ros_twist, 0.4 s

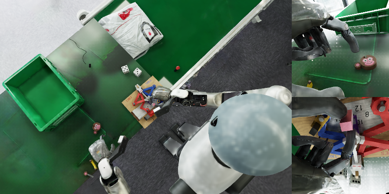R 343 22 75, 2 50 -87, 97 21 14, 20, tips 91 103 104, 39 136 132, 15 103 70, -4 109 76, -20 105 68. L 355 358 148, 17 -18 -97, -98 1 -18, 56, tips 98 -97 97, 41 -162 135, 15 -102 70, -3 -112 70, -17 -107 70. Camera 246 168 1236, 14 -12 -98, -68 -73 -1

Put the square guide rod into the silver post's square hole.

right_twist: {linear: {x: 0.002, y: -0.044, z: 0.084}, angular: {x: -0.02, y: 0.00, z: -0.03}}
right_gripper: {position: 0.024}
right_thumb: {thumb_x: 0.000, thumb_y: 0.000, thumb_z: 0.000}
right_index: {index_x: 0.000, index_y: 0.000, index_z: 0.000}
right_middle: {middle_x: 0.000, middle_y: 0.000, middle_z: 0.000}
right_ring: {ring_x: 0.000, ring_y: 0.000, ring_z: 0.000}
right_little: {little_x: 0.000, little_y: 0.000, little_z: 0.000}
left_twist: {linear: {x: -0.076, y: -0.126, z: -0.029}, angular: {x: 0.16, y: -0.07, z: -0.37}}
left_gripper: {position: 0.060}
left_thumb: {thumb_x: 0.000, thumb_y: 0.000, thumb_z: 0.000}
left_index: {index_x: 0.000, index_y: 0.000, index_z: 0.000}
left_middle: {middle_x: 0.000, middle_y: 0.000, middle_z: 0.000}
left_ring: {ring_x: 0.000, ring_y: 0.000, ring_z: 0.000}
left_little: {little_x: 0.000, little_y: 0.000, little_z: 0.000}
